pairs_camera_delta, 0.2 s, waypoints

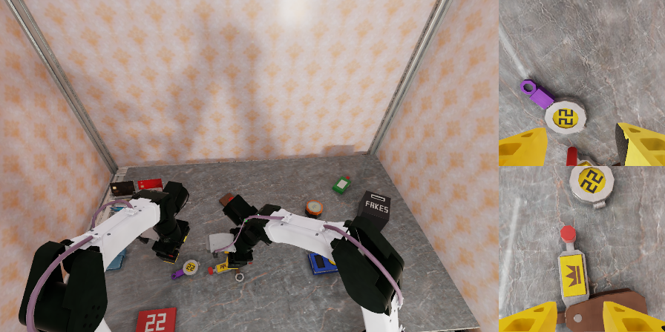R -63 276 750, -48 64 60, -19 -74 64, 31. L -220 254 754, 1 69 72, 24 -70 67, 46. Camera 800, -1 -69 -72

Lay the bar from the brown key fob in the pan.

R: position x=+0 y=+14 z=+5 rotation rx=-3.5 ry=-3.7 rz=-4.7 grip=-1 | L: grip=-1
